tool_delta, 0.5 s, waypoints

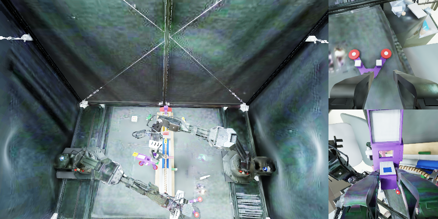R -32 984 216, -18 71 -68, 19 71 68, 22. L 152 1162 -39, 66 71 -23, -33 1 -94, 33. Camera 1216, 2 89 45, 100 -2 0

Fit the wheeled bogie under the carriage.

R500500500500500500478 L501493499500500498499
